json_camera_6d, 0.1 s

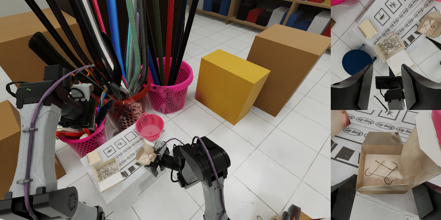R -74 246 835, -88 -16 44, 43 -66 62, 87. L -288 62 613, 3 26 96, 100 3 -4, 46. Camera 796, 0 -69 -72
{"right": {"position": [-0.074, 0.246, 0.835], "rotation": [-0.192, -0.734, -0.652, 0.430, -0.660, 0.616], "gripper": 0.087}, "left": {"position": [-0.288, 0.062, 0.613], "rotation": [0.036, -0.964, 0.264, 0.999, 0.026, -0.041], "gripper": 0.046}}

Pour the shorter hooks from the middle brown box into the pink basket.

{"right": {"position": [-0.073, 0.249, 0.837], "rotation": [-0.196, -0.740, -0.643, 0.430, -0.654, 0.622], "gripper": 0.087}, "left": {"position": [-0.288, 0.062, 0.613], "rotation": [0.038, -0.964, 0.264, 0.999, 0.028, -0.042], "gripper": 0.048}}
